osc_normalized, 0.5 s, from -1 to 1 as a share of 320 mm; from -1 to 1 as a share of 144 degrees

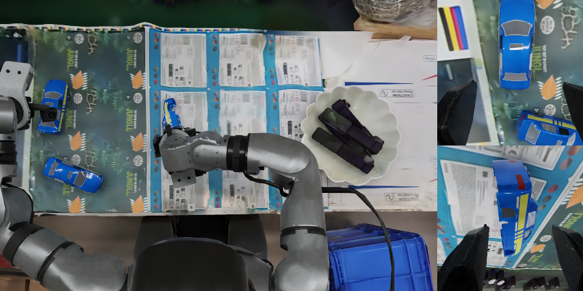R 260 60 64, 33 12 -94, -25 97 4, 54. L 303 339 103, 23 -1 -97, -11 -99 -2, 73. Camera 143 3 872, 12 -5 -99, 0 -100 5

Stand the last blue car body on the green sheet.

[0.026, 0.014, -0.068, 0.000, 0.000, -0.003, -0.36, 0.000, 0.000, 0.000, 0.000, 0.000, 0.000, -0.85]
